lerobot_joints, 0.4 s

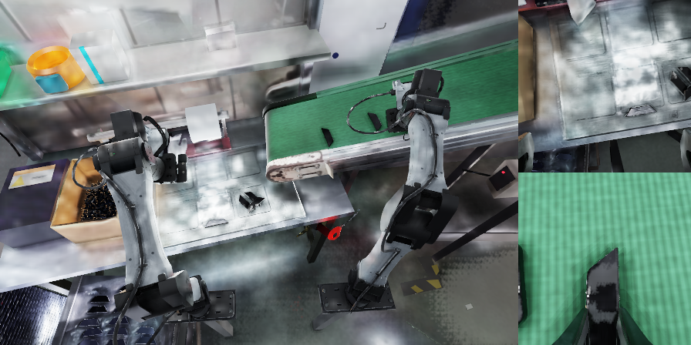R joints -20 102 107 -56 3 -21, 433 -399 276, 58 -27 -77, -9 -96 27, 20. L joints 14 76 99 -85 5 11, 270 279 311, 46 2 -89, 3 -100 -1, 98. Camera -150 43 917, 55 -1 -83, -5 -100 -2
{"right_j1.pos": -20.4, "right_j2.pos": 101.7, "right_j3.pos": 107.2, "right_j4.pos": -55.9, "right_j5.pos": 2.8, "right_j6.pos": -21.3, "right_grip.pos": 21, "left_j1.pos": 13.8, "left_j2.pos": 76.5, "left_j3.pos": 98.8, "left_j4.pos": -84.9, "left_j5.pos": 5.3, "left_j6.pos": 10.7, "left_grip.pos": 100}

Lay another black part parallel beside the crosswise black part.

{"right_j1.pos": -3.5, "right_j2.pos": 99.4, "right_j3.pos": 107.1, "right_j4.pos": -60.5, "right_j5.pos": 9.7, "right_j6.pos": -1.0, "right_grip.pos": 14, "left_j1.pos": 13.8, "left_j2.pos": 76.5, "left_j3.pos": 98.8, "left_j4.pos": -84.9, "left_j5.pos": 5.3, "left_j6.pos": 10.7, "left_grip.pos": 100}
